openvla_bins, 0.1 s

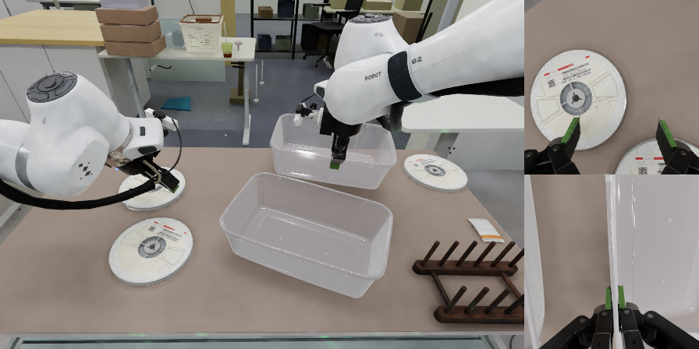R 187 -28 738, 1 69 72, 23 -70 67, 7. L -249 17 716, 14 41 90, 85 41 -32, 88. Camera 544, 2 -78 -62

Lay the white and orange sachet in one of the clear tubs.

121 130 130 127 123 124 0 128 128 128 128 128 128 255
